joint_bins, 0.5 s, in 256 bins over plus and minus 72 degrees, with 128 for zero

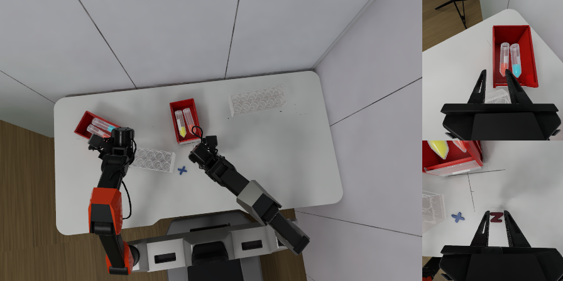R joints 41 134 -107 51 -9 45, 349 -47 49, 30 4 -95, -4 -100 -6, 27. L joints -11 125 -92 34 46 -58, 452 359 95, 41 67 -62, 85 -53 -1, 38. Camera 223 -9 1245, 17 -4 -98, -12 -99 2

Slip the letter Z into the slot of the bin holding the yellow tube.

138 119 156 84 101 124 59 128 128 128 128 128 128 95
